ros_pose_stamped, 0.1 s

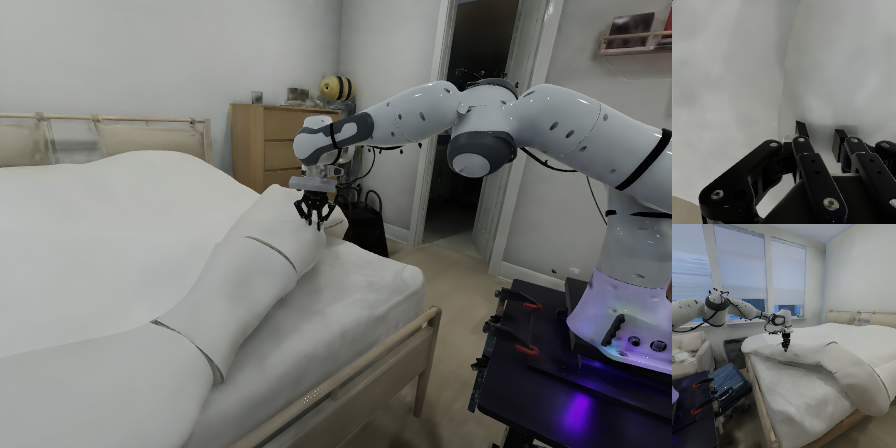R 774 -7 208, -1 0 -100, 92 40 -1, 24. Camera 200 809 561, 49 -81 -32, -85 -53 6
pose: {position: {x: 0.7735, y: -0.0073, z: 0.2082}, orientation: {x: -0.549, y: -0.836, z: 0.001, w: 0.004}}
gripper: {position: 0.0243}

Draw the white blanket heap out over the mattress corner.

pose: {position: {x: 0.7686, y: -0.0067, z: 0.2180}, orientation: {x: -0.546, y: -0.838, z: -0.003, w: 0.003}}
gripper: {position: 0.0135}
